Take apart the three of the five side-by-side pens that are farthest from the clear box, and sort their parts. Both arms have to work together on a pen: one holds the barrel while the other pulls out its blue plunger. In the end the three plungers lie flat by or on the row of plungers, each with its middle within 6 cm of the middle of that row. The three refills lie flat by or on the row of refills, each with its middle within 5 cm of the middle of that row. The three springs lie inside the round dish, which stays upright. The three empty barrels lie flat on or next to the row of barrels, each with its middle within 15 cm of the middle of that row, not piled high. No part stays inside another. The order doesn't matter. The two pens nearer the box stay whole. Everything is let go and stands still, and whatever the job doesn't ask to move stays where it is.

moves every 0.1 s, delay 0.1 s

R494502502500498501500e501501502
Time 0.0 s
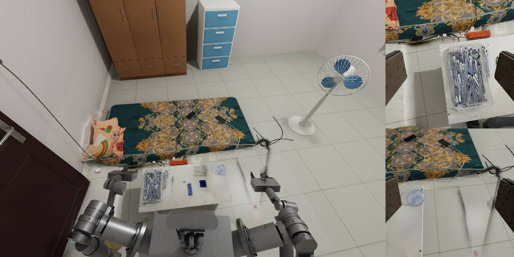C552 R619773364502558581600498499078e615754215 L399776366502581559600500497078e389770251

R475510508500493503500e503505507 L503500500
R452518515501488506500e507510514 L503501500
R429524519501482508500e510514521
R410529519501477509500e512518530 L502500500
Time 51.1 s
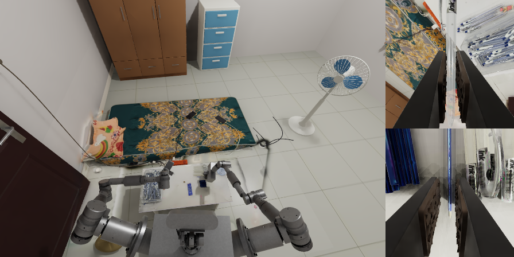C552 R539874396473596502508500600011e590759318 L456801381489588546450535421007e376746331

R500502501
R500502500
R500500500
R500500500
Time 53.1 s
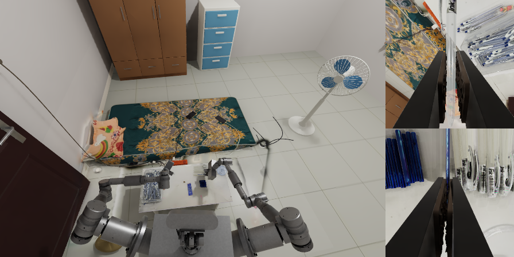C552 R539864397472596503508500600001e592762314 L456801381489588546450535421007e376746331

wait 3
Re500500501
R499500498499503499500e499500500
R497500496498506498500e498501498
R495500494499507498500e498502496
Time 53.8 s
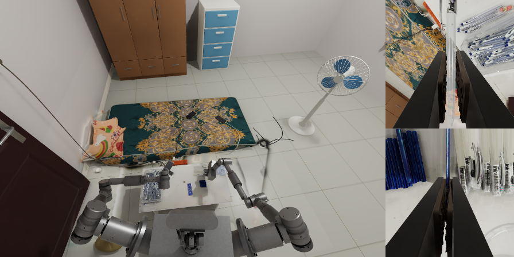C552 R539865396473596502512501599001e592762313 L456801381489588546450535421007e376746331

R493499492499509497500e498503494
R492499491498511496500e497503494
R491500489498512496500e497503494
R490499488499513496500e498504492
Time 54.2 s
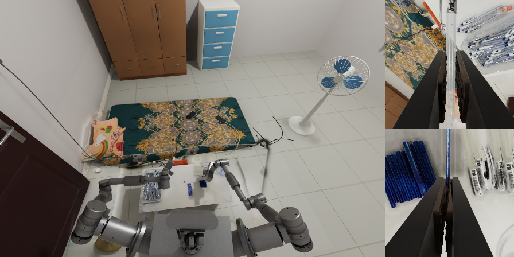C552 R536865393479598503528503596001e591763311 L456801381489588546450535421007e376746331

R488498487499513497500e497504491
R488498486499513497500e497504491
R488498486500514497500e497504492
R487498486501513497500e498504492
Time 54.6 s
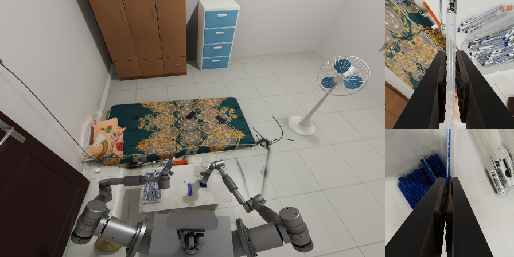C552 R532864387485599506548502588001e590765308 L456801381489588546450535421007e376746331

R487498487501512498500e497503493
R488497488501511498500e497502494
R490497489500510499500e497502495
R492498491500508499500e498502496
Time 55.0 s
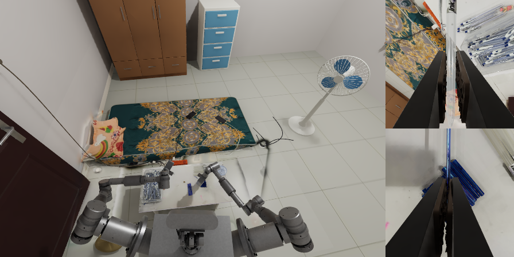C552 R527863382489599509564500577001e589766305 L456801381489588546450535421007e376746331

R494498494501506499500e499501497
R496498496501503500500e500501497
R498500498e500500499
hold
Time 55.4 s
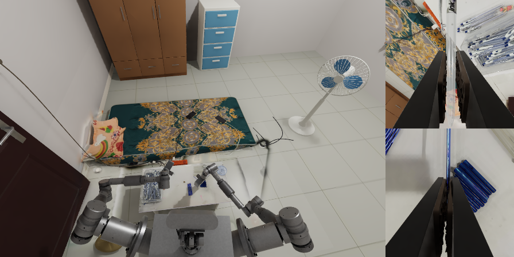C552 R524862380491599511569499572001e588767304 L456801381489588546450535421007e376746331

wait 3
R499500500e499500500
R497501497500503500500e498500500
R493503493501507499500e498501498
R490505490501510499500e496501497
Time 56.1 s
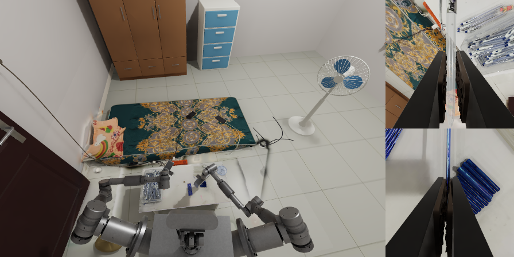C552 R523863378491599511572498569001e588767303 L456801381489588546450535421007e376746331

R488506487501511500500e496501495
R485505486502513500500e495502494
R483506484503515501500e494502493
R482506483503515501500e495502493
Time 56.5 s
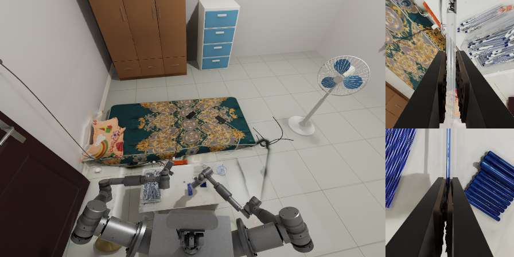C552 R518865373494599515584497553001e586767301 L456801381489588546450535421007e376746331

R482505483503515501500e494501494
R482504483504514502500e495501493
R483504483504513503500e496502493
R484504484503513503500e495501494
